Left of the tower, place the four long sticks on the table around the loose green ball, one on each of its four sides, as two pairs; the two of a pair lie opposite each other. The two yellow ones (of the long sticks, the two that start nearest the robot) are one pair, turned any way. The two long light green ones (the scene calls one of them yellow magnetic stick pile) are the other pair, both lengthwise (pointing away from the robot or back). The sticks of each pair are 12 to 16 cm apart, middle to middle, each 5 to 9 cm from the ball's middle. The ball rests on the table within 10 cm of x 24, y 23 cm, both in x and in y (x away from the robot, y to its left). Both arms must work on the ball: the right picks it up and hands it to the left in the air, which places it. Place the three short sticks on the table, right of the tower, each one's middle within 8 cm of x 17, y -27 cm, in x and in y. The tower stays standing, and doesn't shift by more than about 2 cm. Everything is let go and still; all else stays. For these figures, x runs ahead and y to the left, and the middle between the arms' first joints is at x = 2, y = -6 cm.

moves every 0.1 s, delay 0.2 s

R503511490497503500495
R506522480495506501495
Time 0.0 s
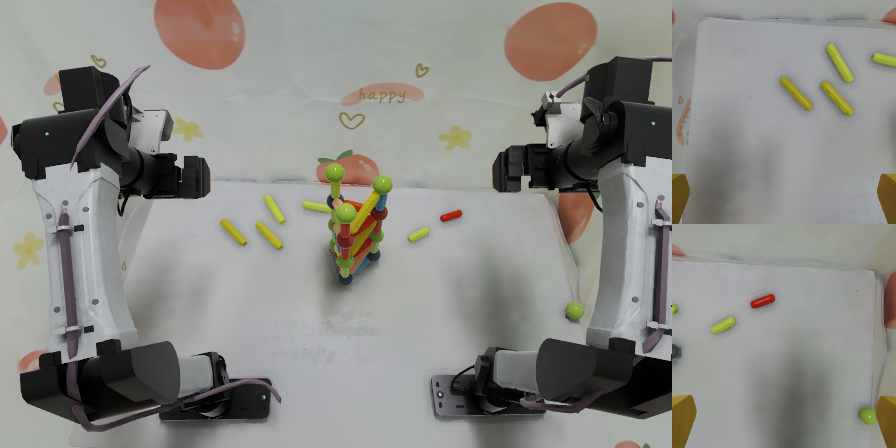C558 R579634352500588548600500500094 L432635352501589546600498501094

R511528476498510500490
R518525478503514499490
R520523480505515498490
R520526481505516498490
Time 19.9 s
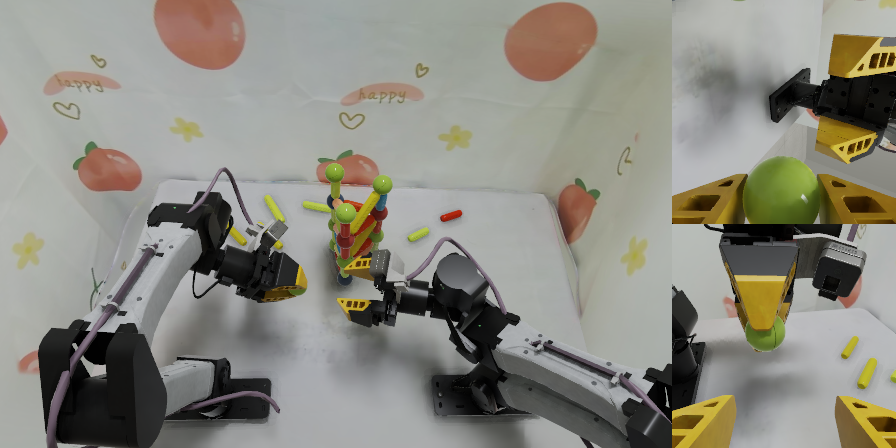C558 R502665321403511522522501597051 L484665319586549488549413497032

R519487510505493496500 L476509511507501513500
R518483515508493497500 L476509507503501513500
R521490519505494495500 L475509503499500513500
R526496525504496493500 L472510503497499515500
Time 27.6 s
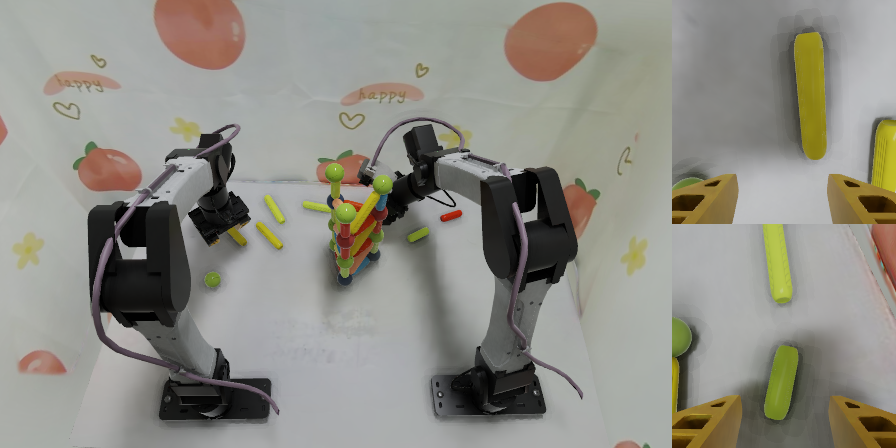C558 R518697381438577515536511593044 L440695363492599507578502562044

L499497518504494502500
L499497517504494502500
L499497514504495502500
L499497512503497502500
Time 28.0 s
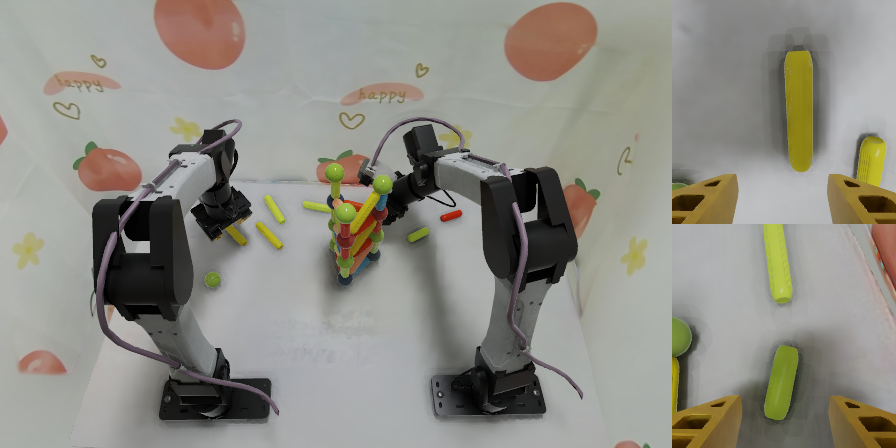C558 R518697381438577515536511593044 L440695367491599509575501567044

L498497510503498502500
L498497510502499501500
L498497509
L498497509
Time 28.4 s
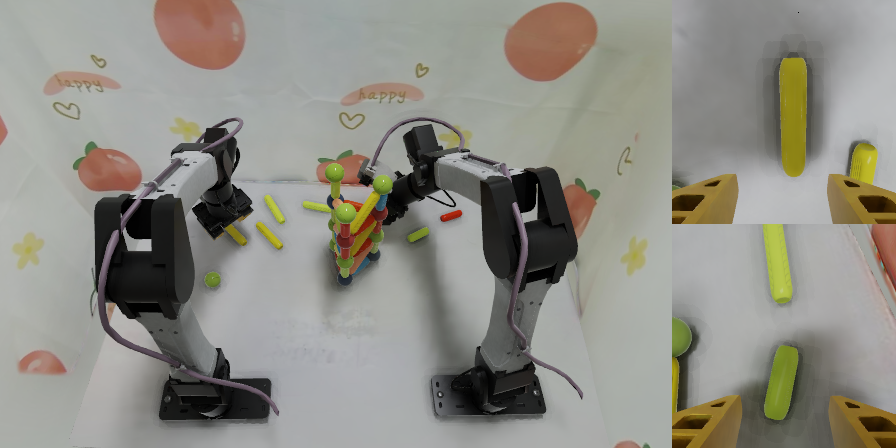C558 R518697381438577515536511593044 L440695368490599510573501568044

L498498506
L498499503
L499499501
L499500501
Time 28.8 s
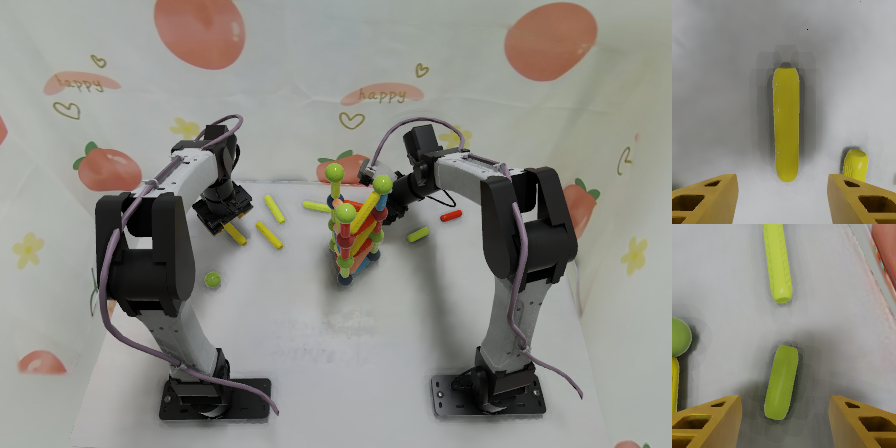C558 R518697381438577515536511593044 L440694370489599511573500569044

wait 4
R496506496498500499500 L498508494497499500500
R492513492495500499500 L497516489494499501500
R487523492495500498500 L497528491494499501500
R484531494495500498500 L496537494496500501500
R488529497497500498500 L497536493496500500500
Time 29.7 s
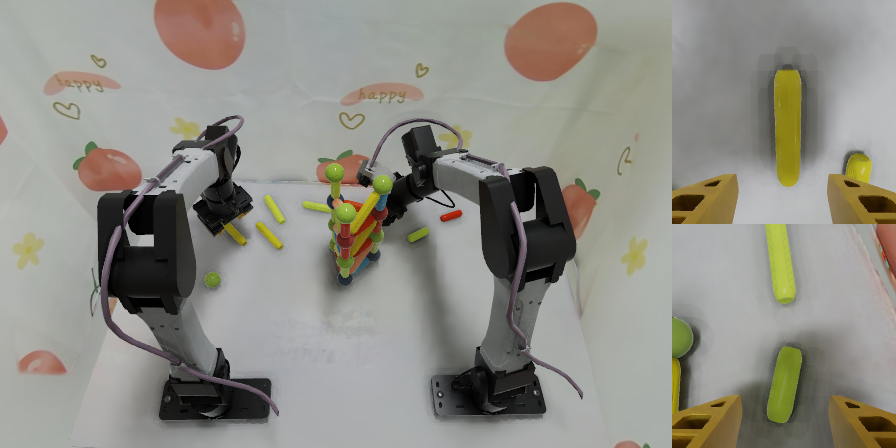C558 R517698380438578513535512593044 L440696370489599510572502569044

R494526497498501498500 L497531490496500500500
R499518499500501499500 L499521492
R500516497 L499517494499500500500
R501516494498501498500 L499513495500500500500
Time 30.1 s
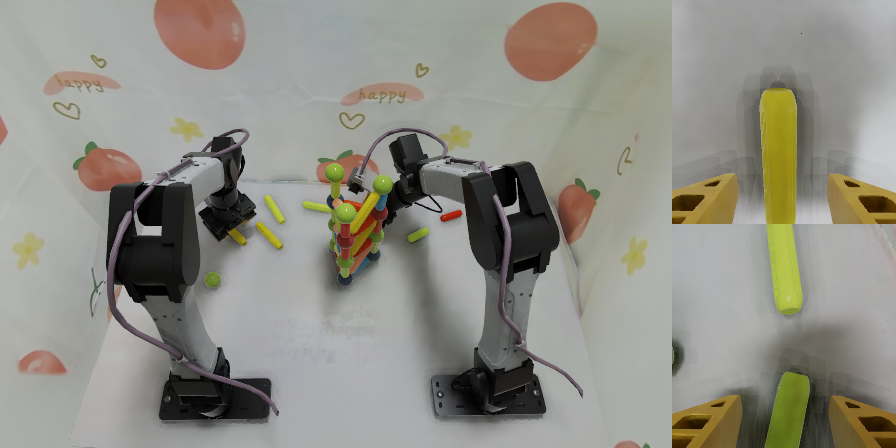C558 R512704382438577513534512593044 L440705372488599510572502569044

R501516493 L499512495
R501514493499501498500 L499510493
R501513493 L499509491
R502514491498501498495 L499507492498500500495
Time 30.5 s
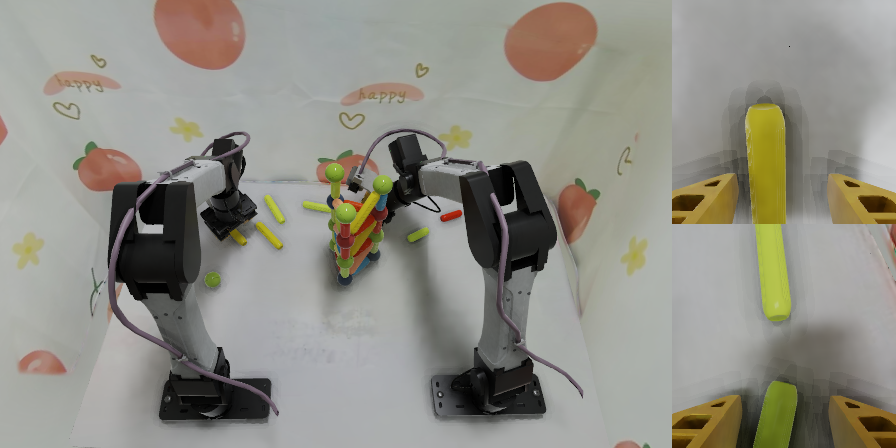C558 R512705383437576515534510593044 L440707373488598513572500569044

R502514490497501498495 L499506492499500500495
R502514489496501498490 L499506492498500500490
R502513490496501498490 L499506490497500500490
R502513490496501498490 L499504492498500500490
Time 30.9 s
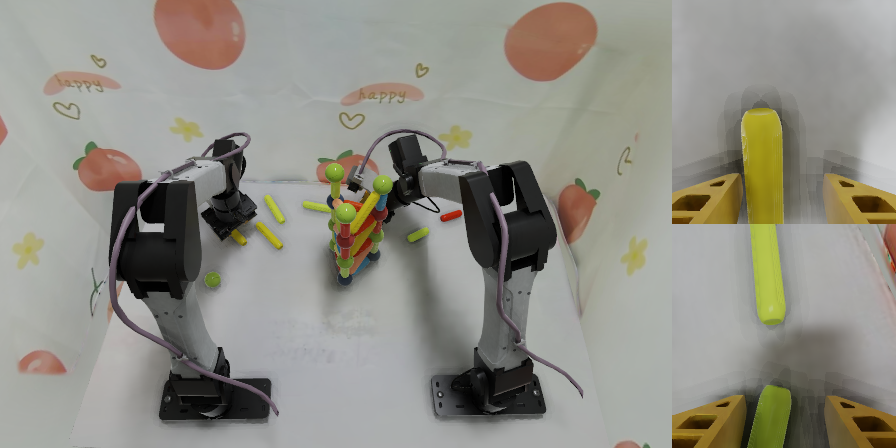C558 R512705384437576516534509594038 L440708374488598513572499569037

R502511492497500498490 L499503493498500500490
R501506495498500499490 L499501496499500500490
R501503498500500499490 L499500498500500500490
R501502498500500499490 L499500498500500500490
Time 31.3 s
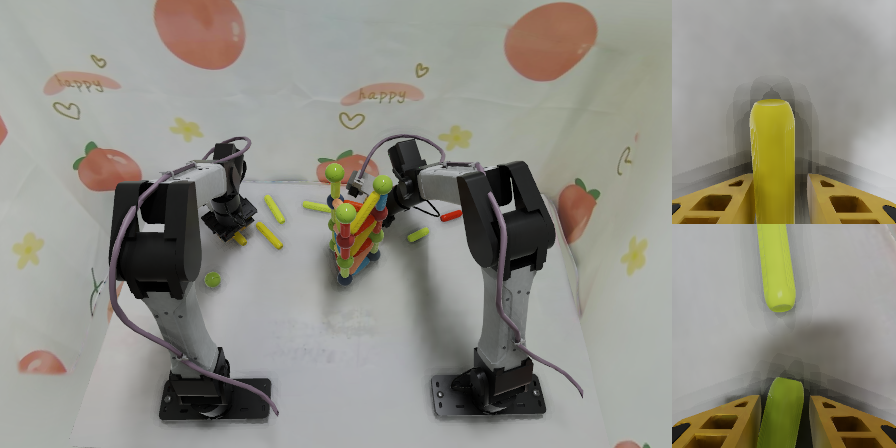C558 R512708382438577514535511593022 L440709372488599511572501569022

R501502498500500499491 L499500498500500500491
R501502498499500499495 L499500498500500500495
R501502498499500499495 L499500498500500500495
R499492504503500500495 L499493505503500500495
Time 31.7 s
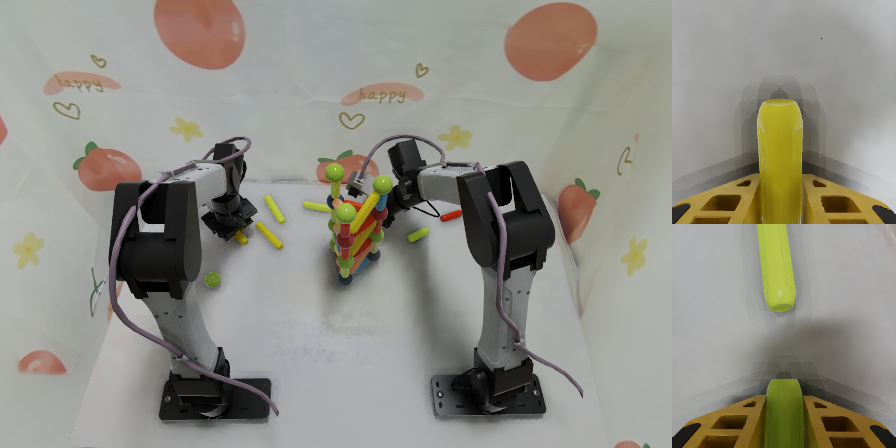C558 R512708382438577514535511593016 L440709372488599512572500569017

R498481509506500501505 L499485512506500500505
R506469507506500501500 L501472511506500500500
R514456506506500501500 L503459510506500500500
R515455505506500501500 L503458510506500500500
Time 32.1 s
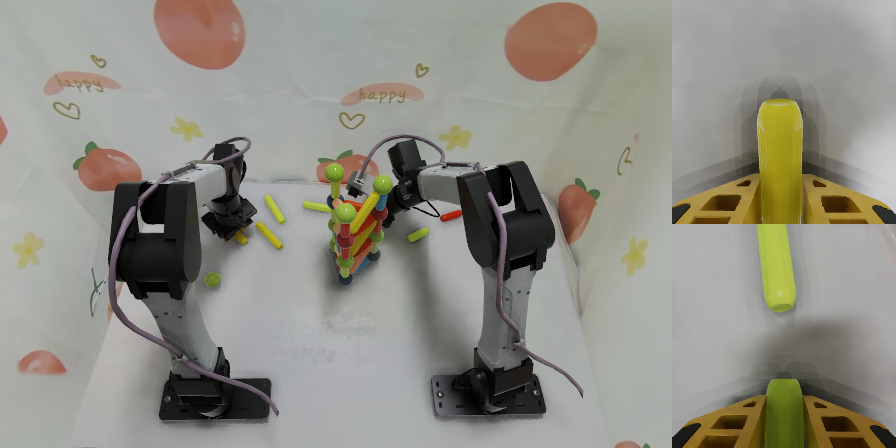C558 R512708382438577514535511593016 L440709372488599512572500569017

R511458509508500503500 L503462515508500500500
R510466511507500503500 L503471512506500500500
R509471508505500503500 L504477508504500500500
R508471508505499503500 L504477509505500500500
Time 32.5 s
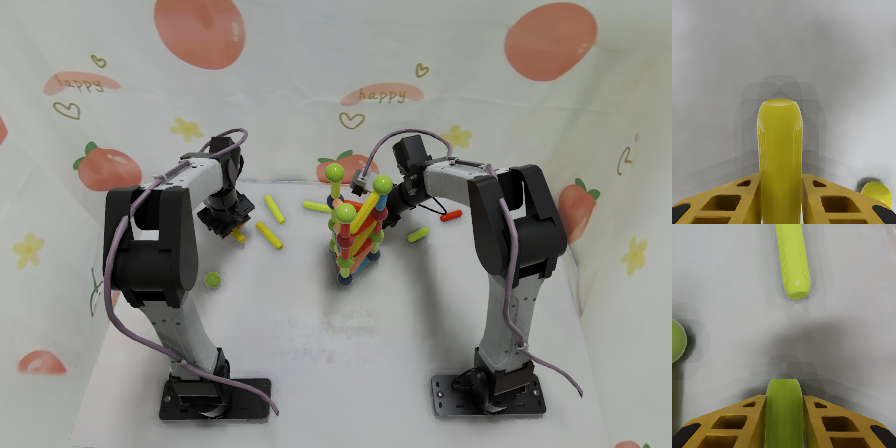C558 R515703378440579512535513593017 L440702370488599510572502569017

R507469509506499503500 L503475510505500500500
R505468512508499504500 L503475512506500500500
R503468515509500504500 L503477515507500500500
R502469516509500504500 L503479516508500500500
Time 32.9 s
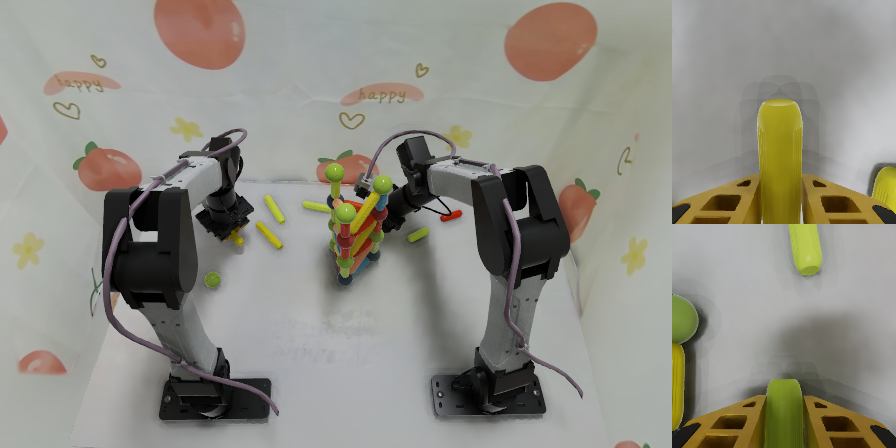C558 R518703376441581508535517592017 L440701367488599506572505569017

R502470515509500504500 L503480516508500500500
R502471515509500504500 L503480515507500500500
R502471515509500504500 L503481515507500499500
R501474514507500504500 L503484513506500500500
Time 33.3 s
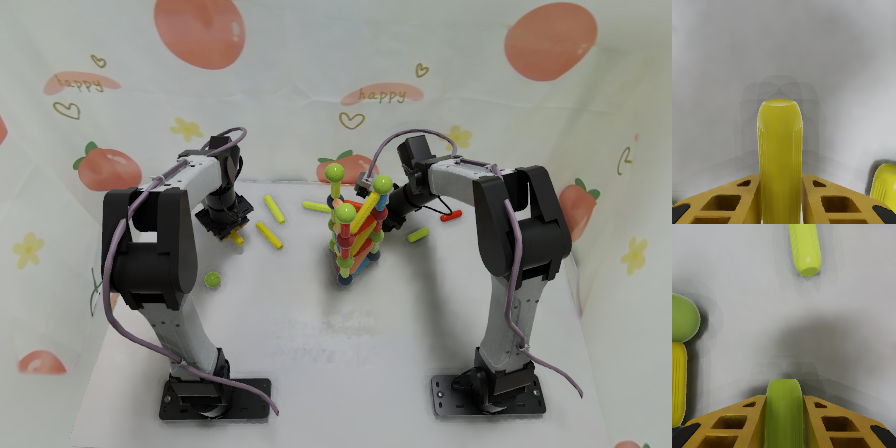C558 R518702376441580508535516592017 L439700367488599506572504569017

R498482510505499503500 L503490507504500500500
R498491504502499502500 L502497503
R499498500
hold
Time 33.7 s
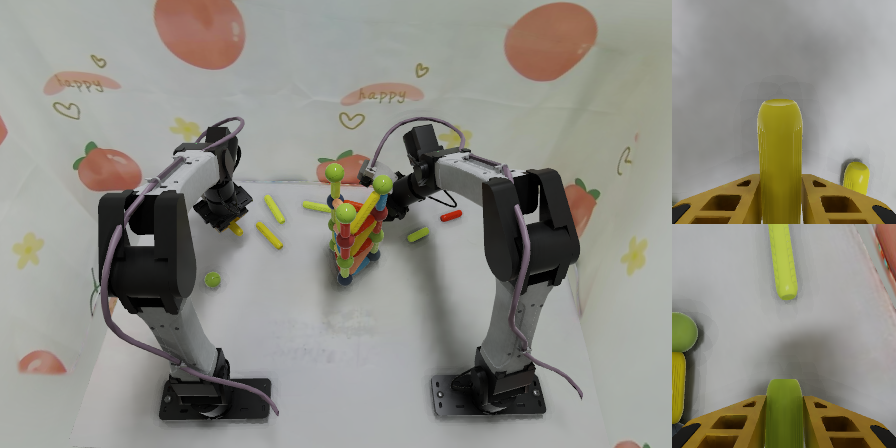C558 R518696380439578514535511593017 L440696371488599512572500570017

hold
hold
hold
hold
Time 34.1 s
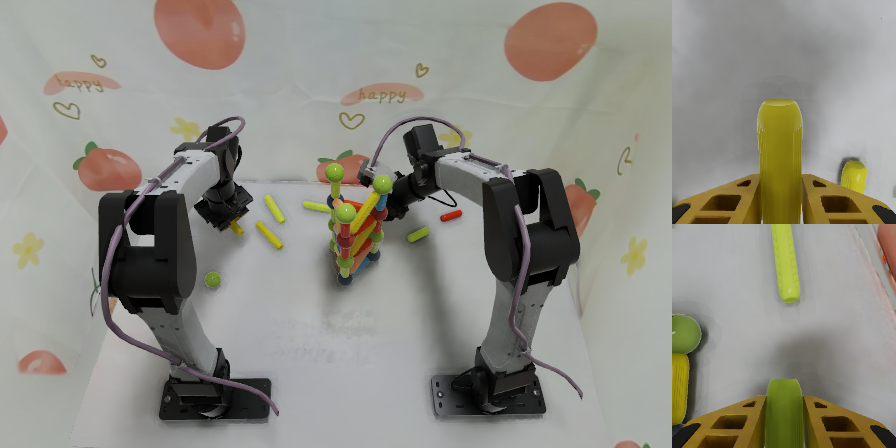C558 R518695380438577514534511593017 L440696371488599512572500569017

R508501500498503500500 L499501495499498500500
R516503499497506499500 L499501490499497500500
R529504500496512498500 L497500482500493500500
R538505500496517498500 L496501472499489500500
R534509496495516497500 L496504472498490500500
R535513490495518497500 L495506471498488500500
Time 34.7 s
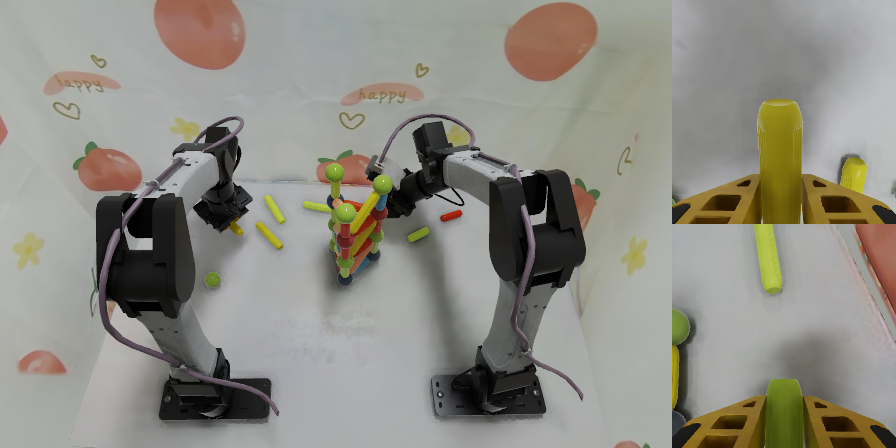C558 R524694382439577518540511591017 L440695369488598513569499572017

R537515485495519497500 L494507467498486500500
R533514484495517497500 L494506471499487500500
R529513475495518497500 L493505472500486500500
R523515464496519496500 L492506471500485499500
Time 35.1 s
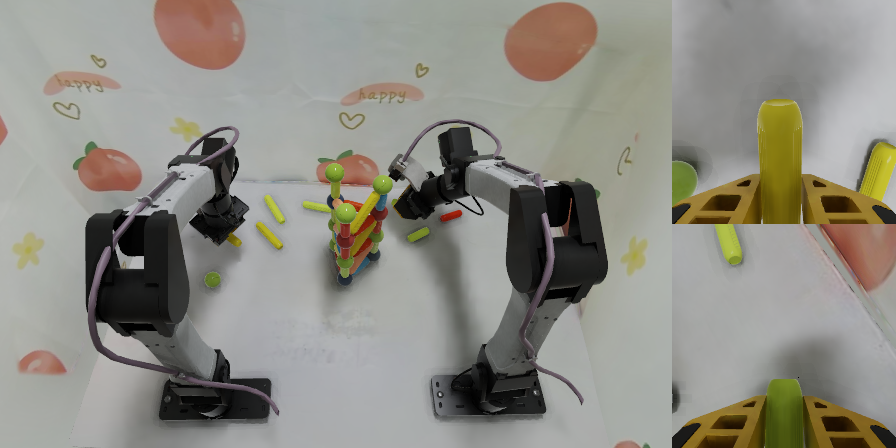C558 R535694381443578528555511583017 L439694361487598512561499579017

R519516463495518497500 L493507473499487499500
R515515462495520496500 L493506473499486500500
R513517459495522496500 L492508469499485500500
R512518460494520496500 L491508470498486500500
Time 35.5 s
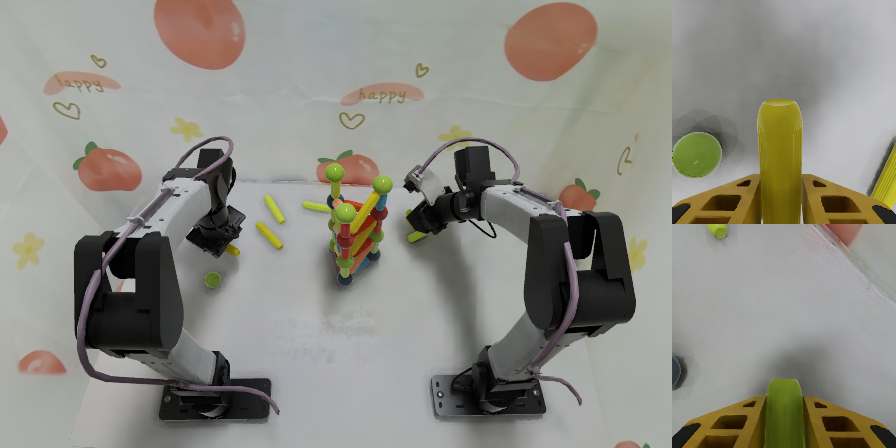C558 R541693373450578538568508573017 L439693354486598512551497586017

R509514461497522497500 L490509466498484500500
R508511459499524497500 L490510461497482499500
R507505456502527499500 L489512455497480499500
R508499462505529500500 L489513455497479499500
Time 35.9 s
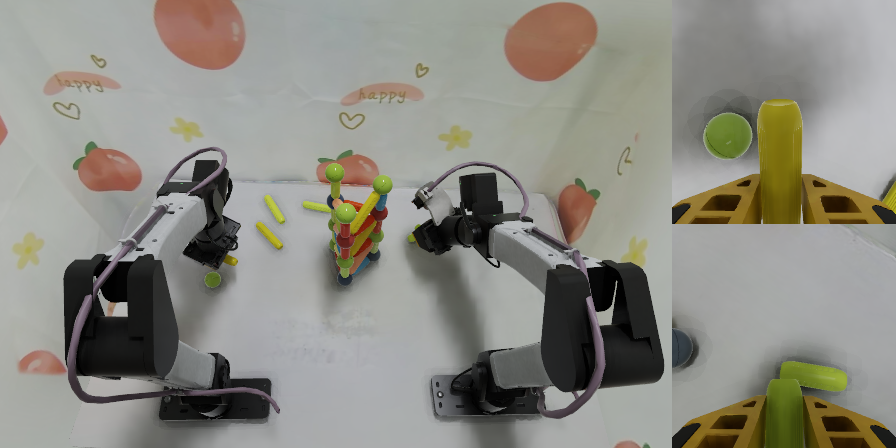C558 R544693361459578548580506559017 L438693347485598512540495592017

R510503461502529500500 L490516456496480500500
R514510458498530500500 L491518457494481500500
R516516464496527499500 L493518463494484500500
R517524468496527499500 L494522462492484500500
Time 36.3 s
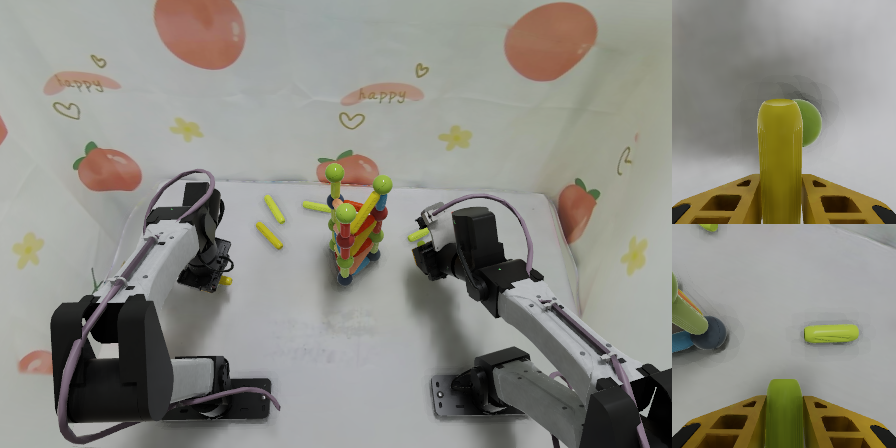C558 R543688348469572562591503542017 L436694335484598509522495597017

R516531467496528499500 L495527458490484500500
R516533470496526499500 L495526461489485500500
R521535479496524496500 L496523472492489500500
R525536487495521493500 L497519483495493500500
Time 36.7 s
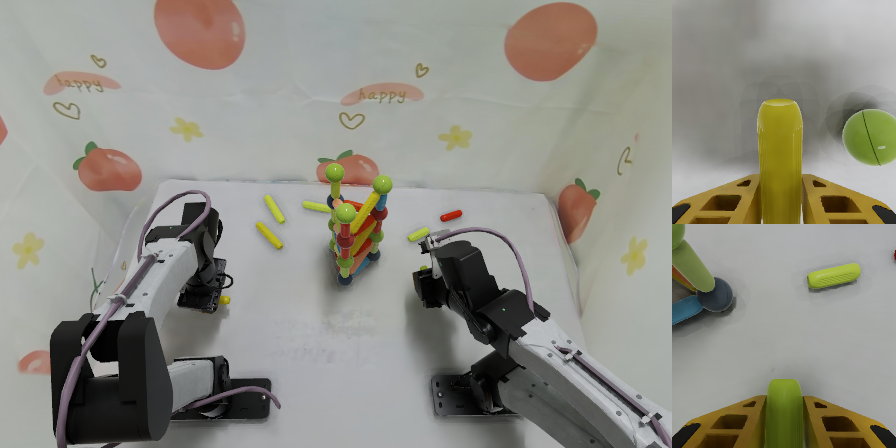C558 R543691336479574564596505526017 L435699325483599501508500600017

R525538487494517491500 L497519486495495500500
R523537487494513490500 L497518489496496500500
R520532488495511490500 L497517488495497500500
R518527490496509491500 L498517487494497500500
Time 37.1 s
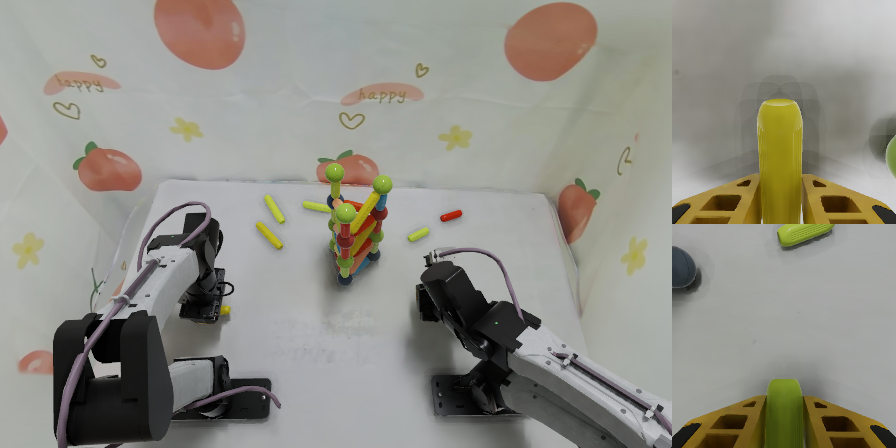C558 R547698331490576564599505510017 L434703323483599499502502600017

R516522492497508492500 L498515487494497500500
R512518495500506494500 L497515490496498500500
R509516498501504496500 L497514493498498500500
R508516499502504497500 L497514495
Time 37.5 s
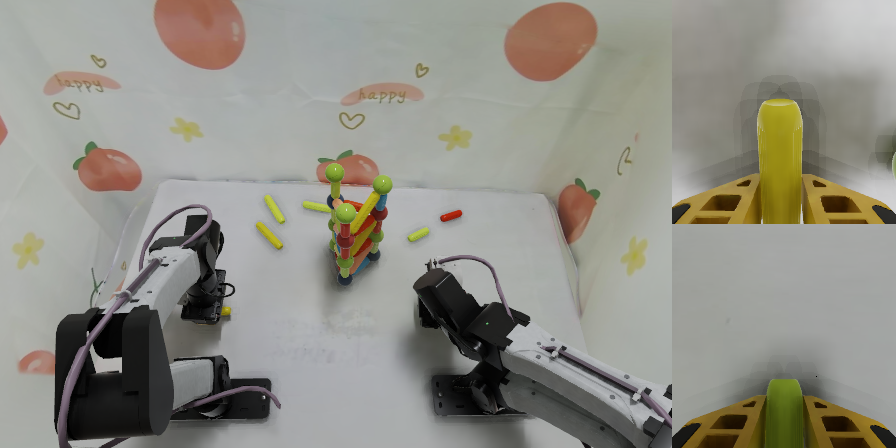C558 R549703329496579561600501504017 L434704323483599499501502600017

R509517498501503496500 L497514495498498500500
R509517497501503496500 L497514495
R510516496500503495500 L498513492497498500500
R511515495499503494500 L498513488495498500500
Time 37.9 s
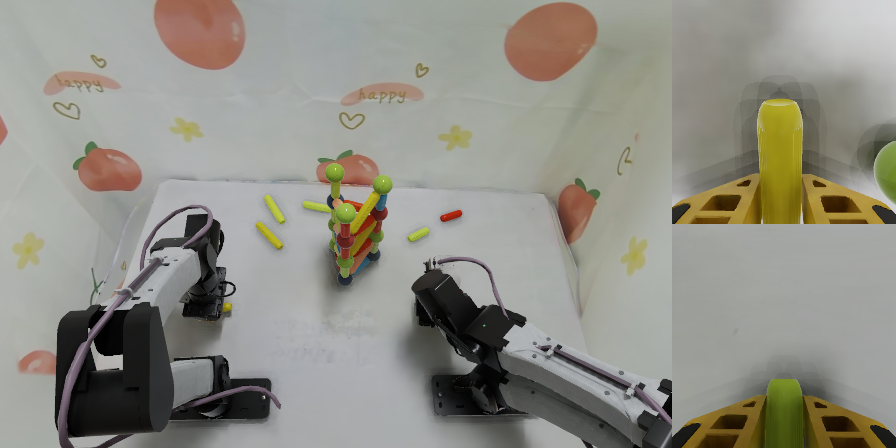C558 R547704331494577564600505504017 L434705325483599503501497600017

R512515494499503494500 L498512487495498500500
R512514494499503494500 L498512488495499500500
R512513495499503494500 L498511488495499500500
R511513495499503494500 L498511488495499500500
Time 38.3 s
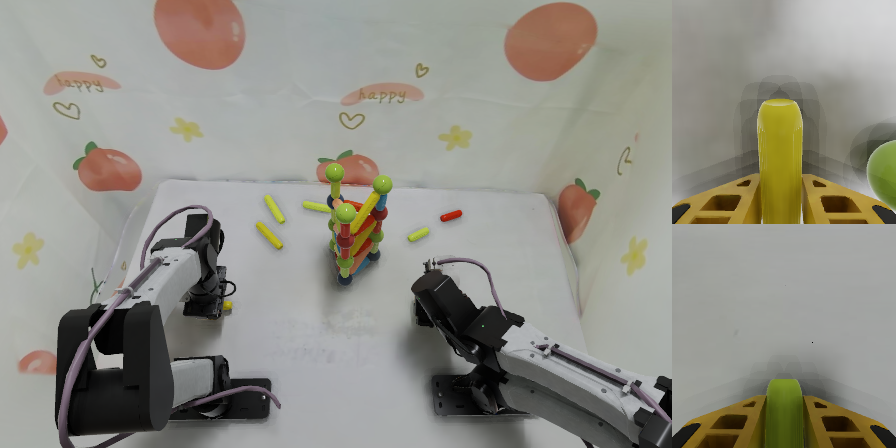C558 R547704331494576564600505504017 L434706326483599504501497600017

R509510496499502495500 L498509490496499500500
R506505498500502497500 L498505494
R503502500 L499502497
hold
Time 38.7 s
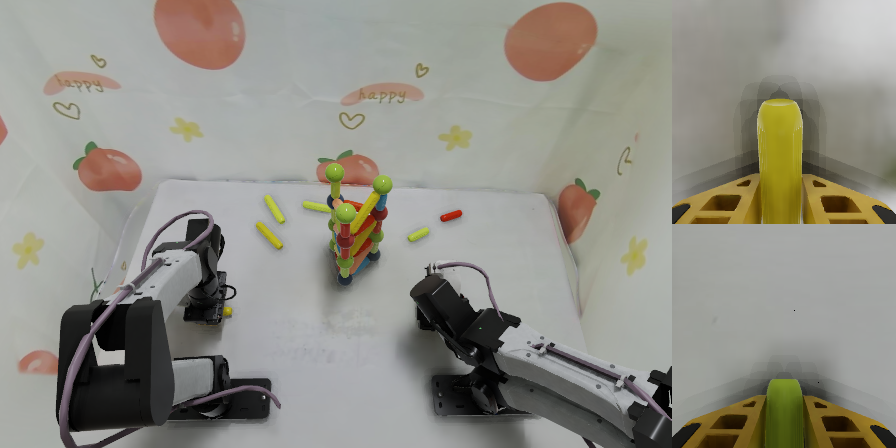C558 R549707330498577564600501502017 L434708323483599500500500600017

hold
hold
hold
hold
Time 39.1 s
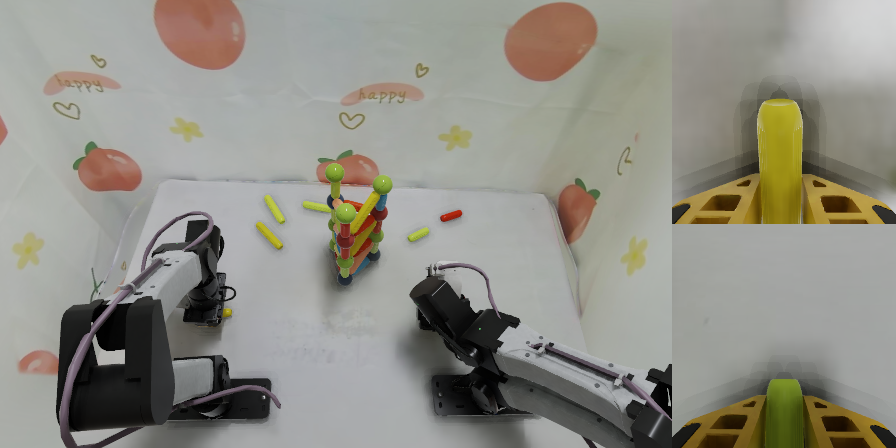C558 R550707330500577564600500500017 L434708323483599499499501600017

R499500499500499500521 L500500500500500500521
R500500499500499500521 L500500501500500500521
R500500500500500500512 L500500500500500500512
hold
hold
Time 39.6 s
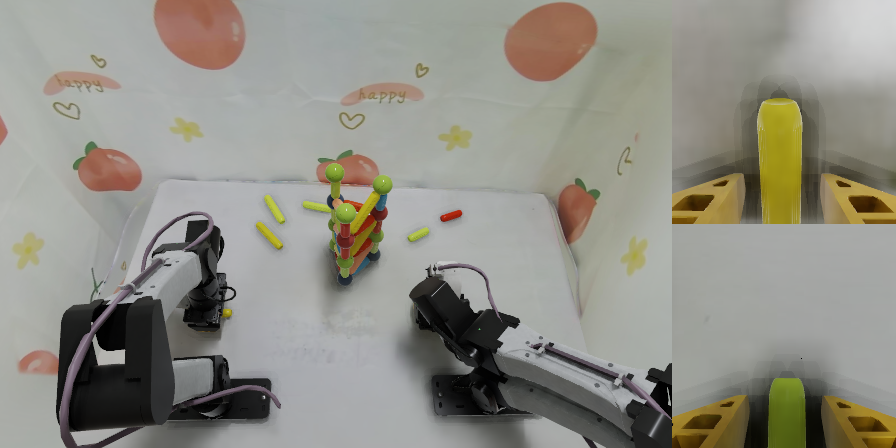C558 R550708330500577564600500501037 L434709323483599499499501600037

hold
R496487504502500503500 L499493508503500500500
R492475508505500505500 L499486515507500500500
R494463512503506506507 L502473521507505501506
R494453518501511508507 L506460526507510502506
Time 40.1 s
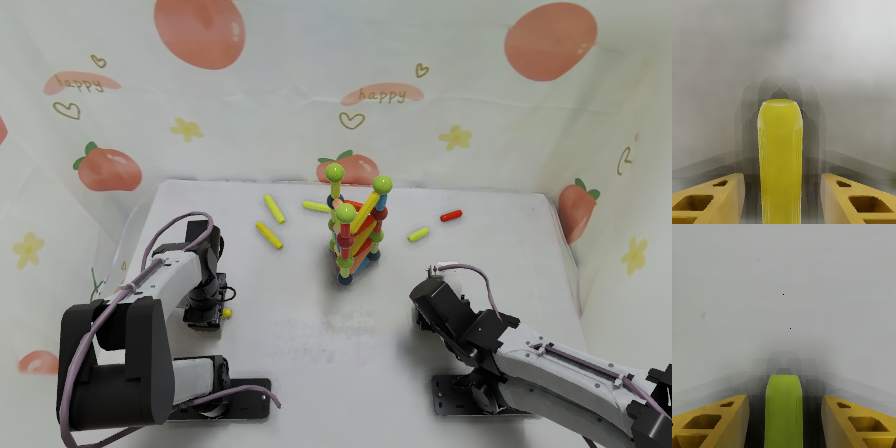C558 R551708329500577563600499501037 L434709323483599499499501600037

R504458523498518508500 L511460532505515502500
R515469526495521507500 L517467535502520503500
R522486522490522506500 L519477534498522503500
R523494520489521505500 L520485531495523504500
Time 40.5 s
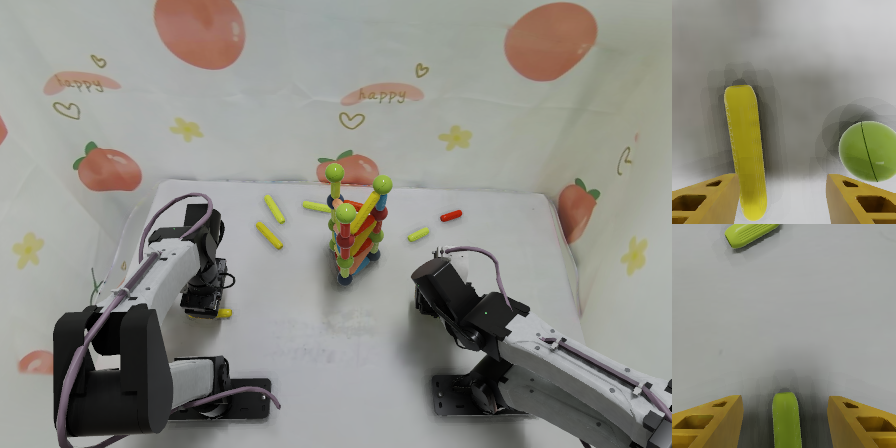C558 R552697333505578562599502489043 L435699329482598504507497600042

R519496525491520507500 L520489535497523504500
R516496531494521509500 L520491540500523503500
R507492526499514508500 L514492530501517502500
R505492529501514508500 L515493532502517502500
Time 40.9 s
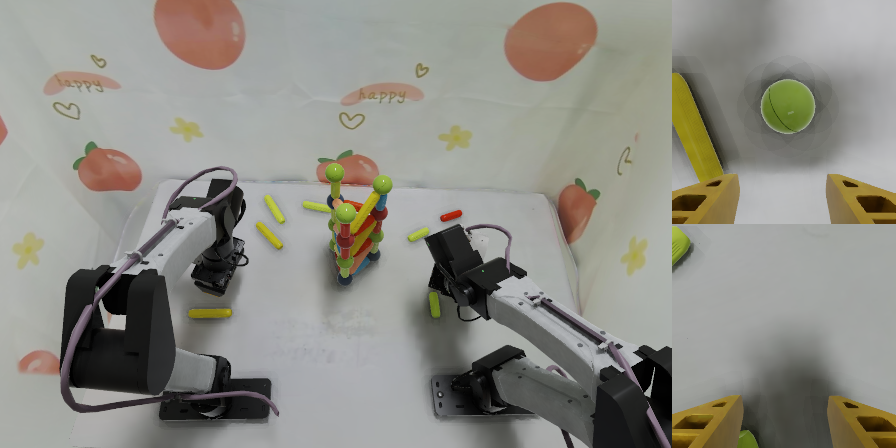C558 R561698339519586547593499463043 L441696339479598504529502596042

R507492534502516508500 L517493538503519502500
R506491532502515507500 L516493535503517502500
R501489536504515508500 L516493534503517502500
R497487543507517509500 L518493537503518502500
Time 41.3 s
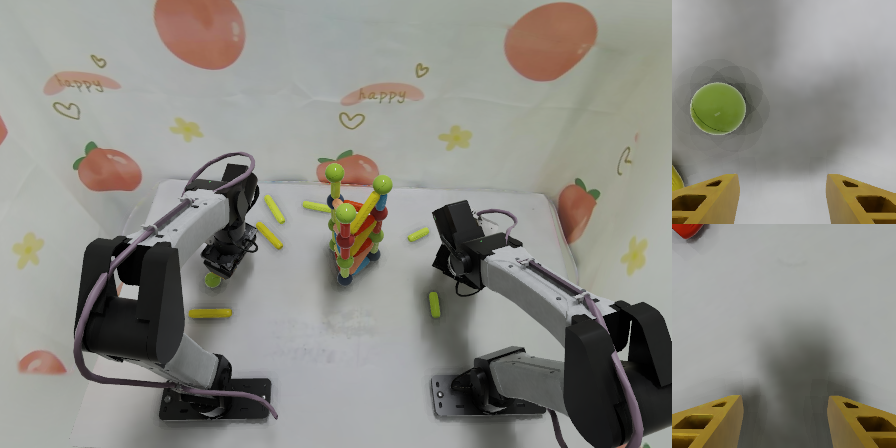C558 R565698346522589541586502449043 L444696348479597507543503590042

R496488542507516508500 L518494537503517502500
R496488540505518508500 L519494538503518502500
R497489541503520508500 L521494541504520502500
R499490535503518506500 L519493536504517501500
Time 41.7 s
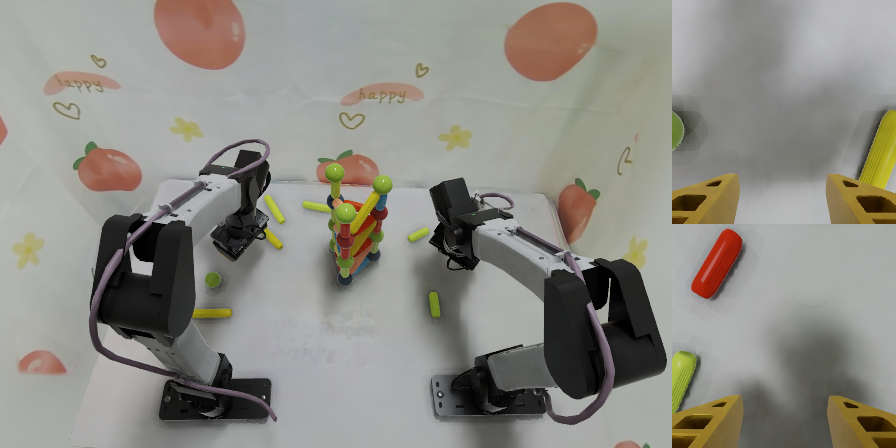C558 R564697357523589540577508437043 L448696358478597511556503583042

R501491534502519506500 L519494536503518502500
R503492533500520505500 L520494538503519502500
R504492532501518505500 L520494535503517502500
R504492529502517504500 L519494531502516502500
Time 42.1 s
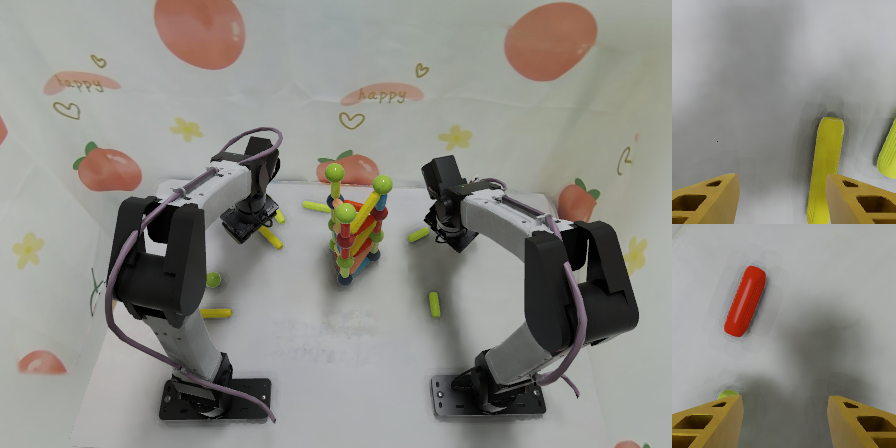C558 R562696366525590535565511425043 L452696369479596517568502573042

R505493526501516504500 L518494529503515501500
R505493526502515503500 L517494528503514501500
R505494523502514503500 L516495524502513501500
R505494518502511502500 L515495520502511501500
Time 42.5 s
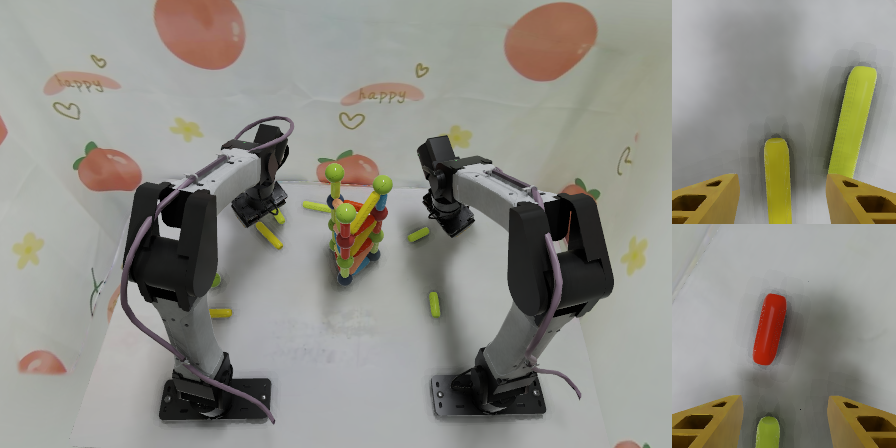C558 R562696374527592529553511416043 L456696377480596521577502563042

R506495515500510502500 L514495517502509500500
R507496511498509501500 L513494516503508500500
R506496510498509501500 L514494516503507500500
R505497510498508501500 L514494516503507500500
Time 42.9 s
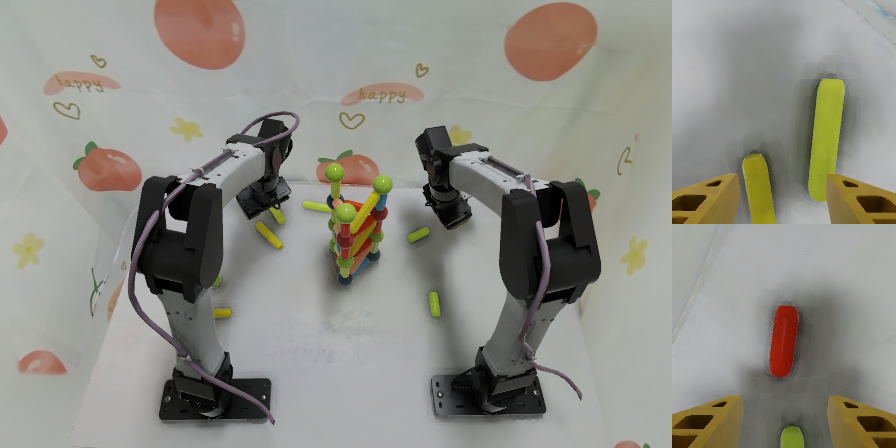C558 R562696377528593525545511411043 L457696382481595523582503557042

R506496510499508501500 L514494516503507499500
R506497510499508501500 L513495515503506499500
R505497509500506501500 L512495512503505499500
R505497509501504501500 L511495509502504499500
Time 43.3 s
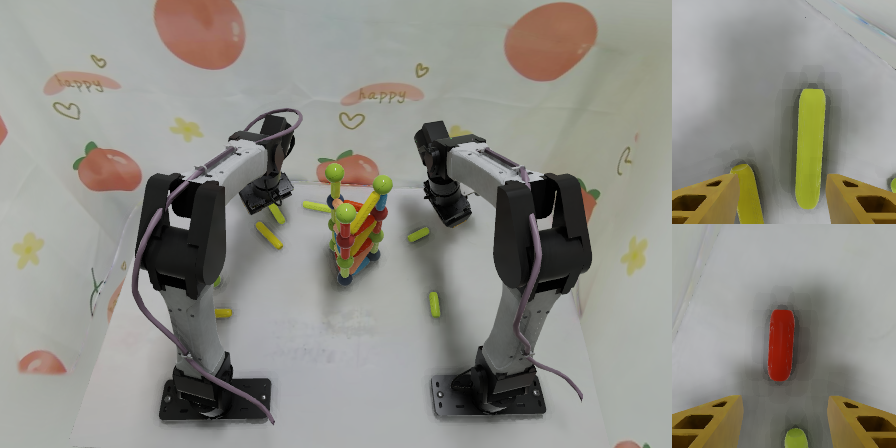C558 R562696377529594519539507408043 L458696385481595525584502554042

R504497507501503501500 L511495508502504499500
R504496507 L511495508502503499500
R504496507 L510495507502503499500
R503497506 L510495507502503499500
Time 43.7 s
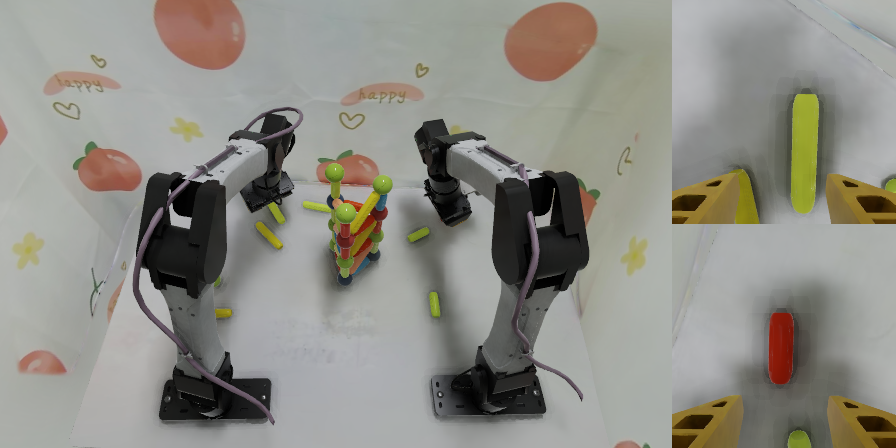C558 R563696378530594518537506407043 L459696386482595526585502553042

R501499503 L508496505501503499500
R500501501 L505498503
L503500501
L502501500
